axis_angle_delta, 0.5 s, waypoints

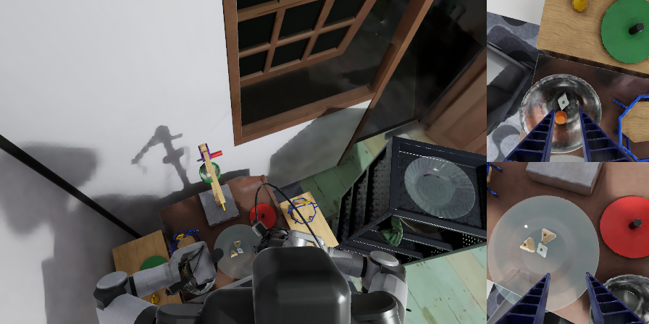R 299 3 109, 31 43 -85, 65 -75 -14, 46. L 173 279 100, -10 31 -94, 83 55 10, 31. Camera 48 59 1342, 46 -1 -89, -4 -100 -1

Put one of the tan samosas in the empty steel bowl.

right position: -1.0 6.7 -2.7; rotation: -0.84 -0.55 -0.03 8.7; gripper: 4.7
left position: 0.7 0.9 -1.0; rotation: 0.27 -0.02 -0.96 27.9; gripper: 3.1
